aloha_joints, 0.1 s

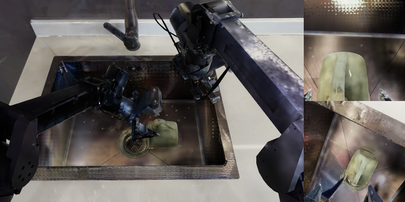R joints 20 136 137 -78 10 86, 486 -151 269, 25 -6 -97, -89 -40 -20, 50. L joints -27 153 122 -34 42 53, 463 -56 119, -4 -74 -67, -100 0 6, 70. Camera 74 -37 756, 60 -2 -80, -3 -100 0
[-0.478, 2.674, 2.132, -0.592, 0.738, 0.927, 0.80, 0.355, 2.368, 2.389, -1.362, 0.169, 1.503, 0.57]

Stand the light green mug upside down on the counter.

[-0.435, 2.598, 2.089, -0.645, 0.758, 0.974, 0.80, 0.378, 2.397, 2.401, -1.386, 0.120, 1.604, 0.57]
